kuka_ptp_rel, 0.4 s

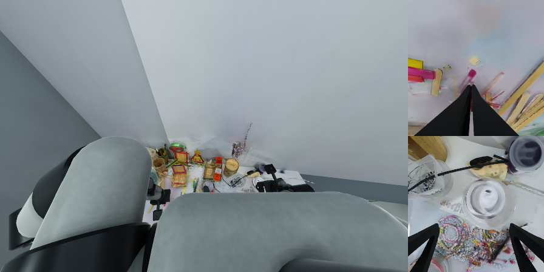R joints 51 37 23 -147 19 63 -13, 304 -278 145, 44 8 -89, 17 -98 0, 89. L joints -6 61 -50 -90 -96 -33 -26, 262 298 16, -2 0 -100, -12 99 0, 2. Torso joints 411. Base. Camera 65 59 788, 69 0 -72, 0 -100 0

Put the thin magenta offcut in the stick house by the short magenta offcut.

L: PTP_REL {A1 -1.41, A2 6.53, A3 1.25, A4 -10.29, A5 23.06, A6 9.28, A7 -12.78}
L: GRIP(0.0)
